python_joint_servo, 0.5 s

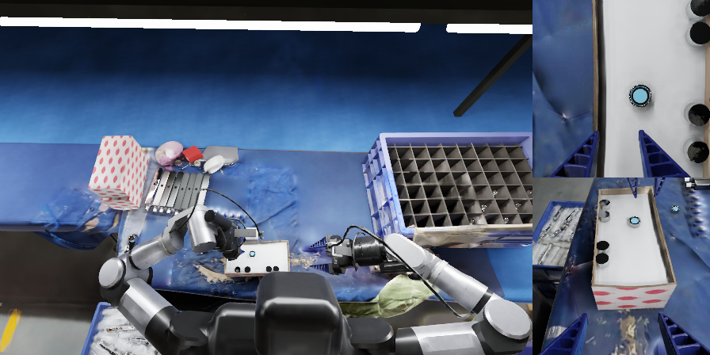R joints -40 -100 46 -128 32 -44 5, 252 -115 164, -3 85 -53, 100 4 0, 59. L joints -46 65 -24 -130 89 90 107, 288 125 120, 2 -40 -92, -100 -8 1, 34. Camera 77 27 1132, 44 2 -90, 3 -100 -1
right.servo_j([-0.696, -1.753, 0.811, -2.230, 0.552, -0.766, 0.085])
right.gripper.move(0.059)
left.servo_j([-0.810, 1.129, -0.426, -2.266, 1.560, 1.563, 1.876])
left.gripper.move(0.034)

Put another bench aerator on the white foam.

right.gripper.move(0.058)
left.servo_j([-0.713, 1.236, -0.386, -1.876, 1.542, 1.505, 2.202])
left.gripper.move(0.048)
